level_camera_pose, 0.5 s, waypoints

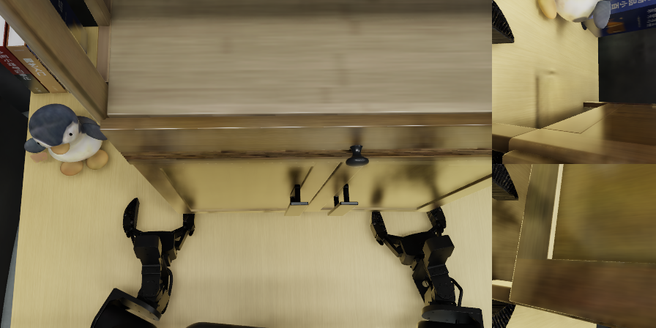R 352 1172 200, -19 36 92, 98 0 20, 105. L -198 1177 206, -2 35 94, 100 -1 3, 105. Camera 1199, 0 97 23, 100 0 0
R588793300481536592598500520105 L451794301498535594600499503105

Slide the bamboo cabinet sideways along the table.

R581792299476535591597500526105 L444794303495534594600500505105
